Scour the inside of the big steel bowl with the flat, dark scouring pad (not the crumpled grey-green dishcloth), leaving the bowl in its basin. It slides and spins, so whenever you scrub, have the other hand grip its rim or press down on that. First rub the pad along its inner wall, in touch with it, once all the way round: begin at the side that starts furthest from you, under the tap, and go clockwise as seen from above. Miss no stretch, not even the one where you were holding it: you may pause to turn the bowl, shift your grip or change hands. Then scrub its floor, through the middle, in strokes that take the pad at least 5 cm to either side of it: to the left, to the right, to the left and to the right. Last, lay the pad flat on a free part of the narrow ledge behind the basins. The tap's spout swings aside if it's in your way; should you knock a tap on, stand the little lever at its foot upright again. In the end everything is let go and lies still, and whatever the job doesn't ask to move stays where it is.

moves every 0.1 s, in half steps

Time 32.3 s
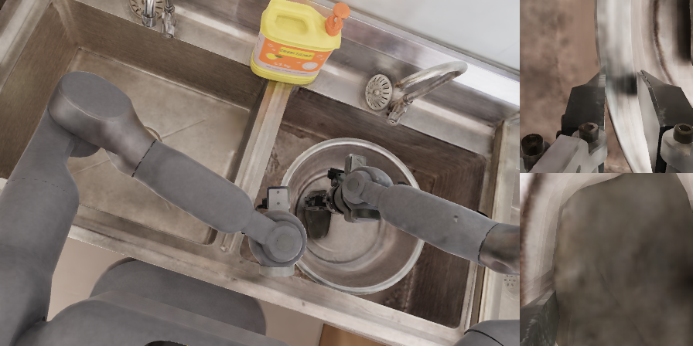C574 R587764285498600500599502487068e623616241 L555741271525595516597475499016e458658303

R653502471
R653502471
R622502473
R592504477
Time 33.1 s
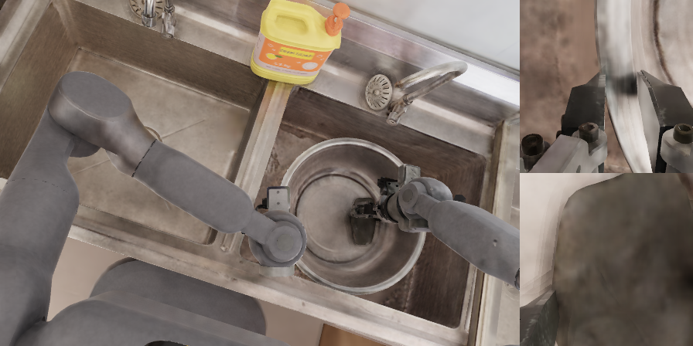C574 R615764281500600500599501486068e629613229 L555741271525595516597475499016e458658303

R506504492
R504502493
R503502494
R503502494
R501488496
R500472497500498500490
R498430513504486501490 L500500503500500500524
R500394528508476500490e503422472 L500500503500500500524
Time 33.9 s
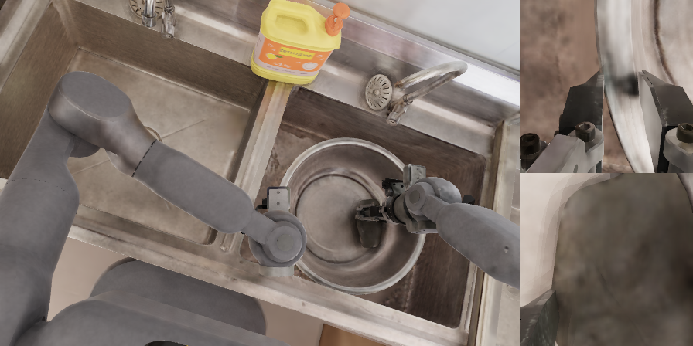C574 R617756280500600500600500492068e630608226 L555741270525596515597475499025e458659303

R509376547510468499490e498410475 L501500504500500500520
R518376553510460496490 L504496510501498499508
R526384561511454495490 L504492510
R526390561511450495490 L504490507
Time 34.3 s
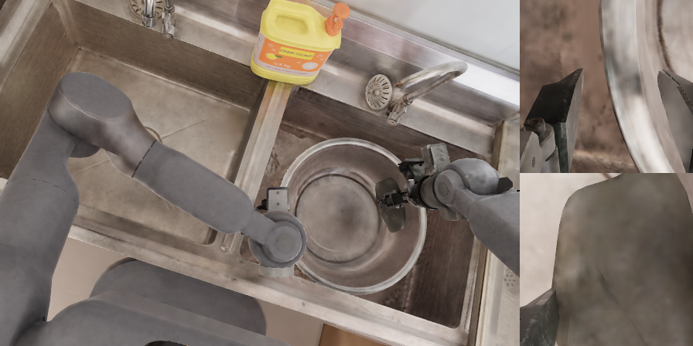C574 R621733288502600506597496523068e629593221 L555741270525596515597475499039e458658303

R532396564510446493490e473422504 L499476504
R534402567511442492490e464416518 L497462500
R544406571512440486490 L497452500
R546412570510440485490 L497448500
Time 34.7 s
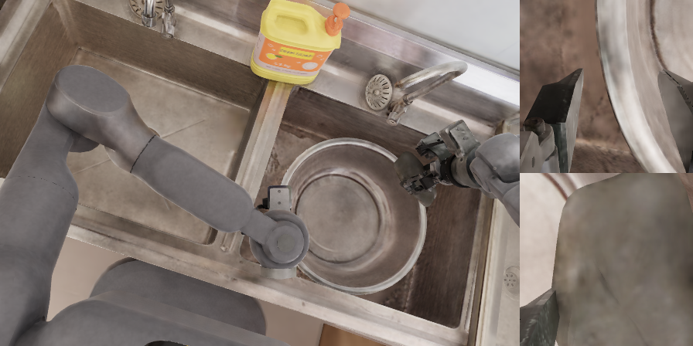C574 R628716300504599514578488561068e624580223 L554734270524596515597475499039e458655305

R546420576510440485490 L496448499e505460520
R547426580509442483490 L496448499e508454520
R551446584504448485490 L499454501
R550464588502454487490 L499462499
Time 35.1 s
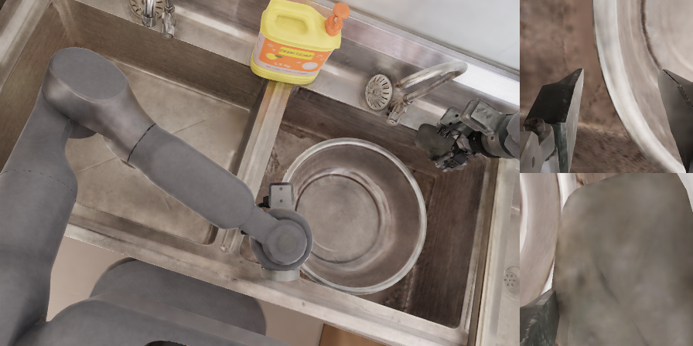C574 R636704313507598521550479584068e619574228 L552726270524596515597475500039e458649307

R543500576496468493490 L500474500
R532526564493482498490 L501486501e506474509
R518538541493490501490e495554552 L501494501e507474510
R508536523494496500490e500544534 L501496504
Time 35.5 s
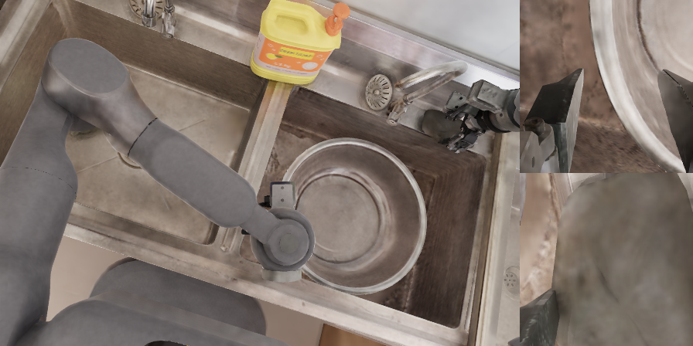C574 R644707324507598518535481592068e615582240 L552723269525596515597475500039e459645309

R497522514
R493510510
R493500507
R491498506
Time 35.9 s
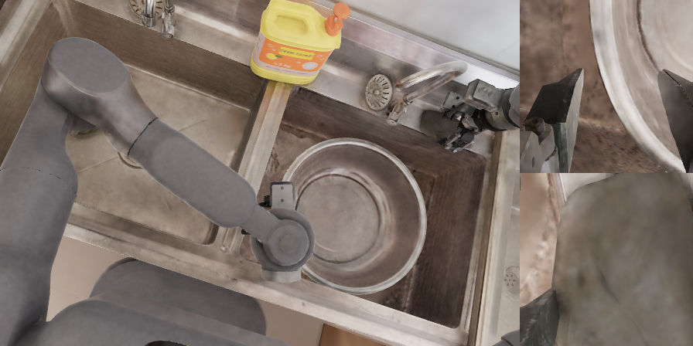C574 R644710326507598516535482592068e615585242 L552723269525596516597475500039e459645309

R491498506
R491498506
R491498506
R493498504
R496500501
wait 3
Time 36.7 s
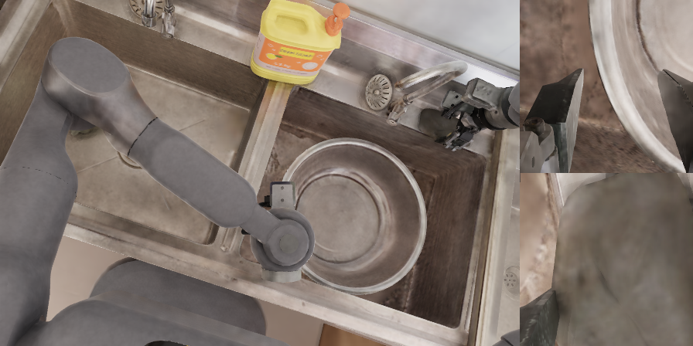C574 R644710326506598517534482592068e615585242 L552723269525596516597475500039e459645309

R500500500499500501514
R500500500499500501513
R501500501500500500511
hold
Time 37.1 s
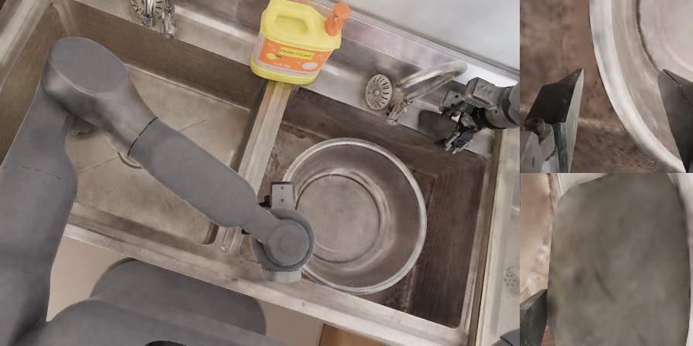C574 R643710326506599516534483592080e615585242 L552723269525596516597475500039e459645309

hold
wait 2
R500500500504498510500
R499498501508498520500
R507500499510500524500
